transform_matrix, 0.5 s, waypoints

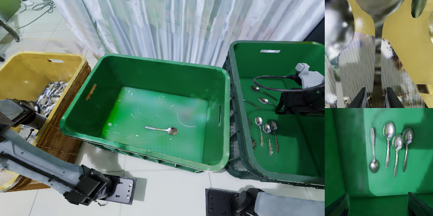R 288 -356 257, 14 -6 -99, -1 -100 6, 60. L 197 563 39, 3 8 -100, 100 -4 2, 20. Camera 56 -3 653, 46 11 -88, 12 -99 -6
right matrix: 0.990 -0.012 0.137 0.288 -0.004 -0.998 -0.058 -0.356 0.138 0.057 -0.989 0.257; gripper: 0.060
left matrix: 0.036 0.999 0.025 0.197 0.996 -0.038 0.081 0.563 0.081 0.022 -0.996 0.039; gripper: 0.020

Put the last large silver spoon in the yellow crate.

left matrix: 0.338 0.940 0.053 0.189 0.934 -0.342 0.101 0.534 0.113 0.016 -0.994 0.240; gripper: 0.032
